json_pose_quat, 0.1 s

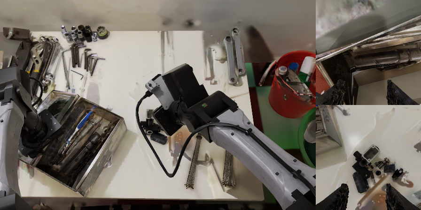R 338 16 146, 39 40 -83, 69 -72 -2, 41. L 259 303 138, 1 -1 -100, 69 -73 2, 45. Camera -6 11 855, 46 2 -89, 0 -100 -3
{"right": {"position": [0.338, 0.016, 0.146], "rotation": [0.118, -0.890, -0.352, -0.265], "gripper": 0.041}, "left": {"position": [0.259, 0.303, 0.138], "rotation": [0.008, 0.929, 0.369, 0.004], "gripper": 0.045}}

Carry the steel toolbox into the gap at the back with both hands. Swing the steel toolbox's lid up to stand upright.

{"right": {"position": [0.358, 0.061, 0.153], "rotation": [0.129, -0.872, -0.380, -0.279]}, "left": {"position": [0.274, 0.342, 0.154], "rotation": [0.027, 0.921, 0.387, 0.022]}}
